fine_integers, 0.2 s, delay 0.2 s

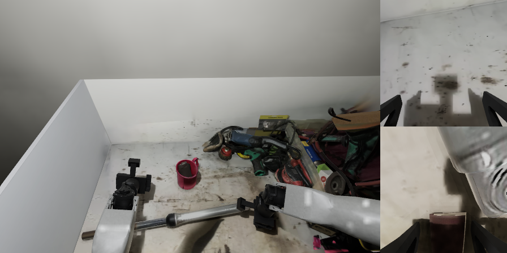R 451 -230 19, 0 3 -100, 96 -28 -1, 56. L 596 286 108, 79 7 -61, -1 -99 -13, 89. Base. Camera 156 62 836, 72 -1 -69, 0 -100 1
45083,-23008,1920,-24973,-18730,-252,5587,59608,28551,10793,-27262,1003,-13224,8930,0,0,0

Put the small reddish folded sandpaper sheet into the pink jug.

45398,-22850,1620,-24984,-18691,-366,5553,59615,28549,10814,-27253,1006,-13245,8922,0,0,1
